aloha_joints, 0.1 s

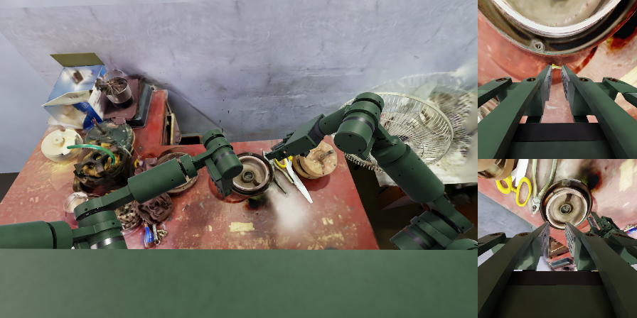R joints 136 -89 43 91 38 -90 4, 528 -113 188, 26 41 -87, -80 59 4, 27. L joints -115 -114 148 -58 -9 90 -9, 460 58 17, 2 -1 -100, -79 -61 -1, 17. Torso joints 246. Base. Head 0 58. Camera 115 -3 811, 53 0 -85, 0 -100 0
[-2.015, -1.992, 2.590, -1.017, -0.162, 1.578, -0.153, 0.19, 2.376, -1.551, 0.749, 1.588, 0.665, -1.577, 0.073, 0.32, 0.246, 0.000, 0.000, 0.000, 0.000, 1.010]

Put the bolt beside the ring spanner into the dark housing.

[-1.959, -2.004, 2.558, -1.074, -0.101, 1.628, -0.286, 0.15, 2.376, -1.551, 0.749, 1.588, 0.665, -1.577, 0.073, 0.34, 0.246, 0.000, 0.000, 0.000, 0.000, 1.008]
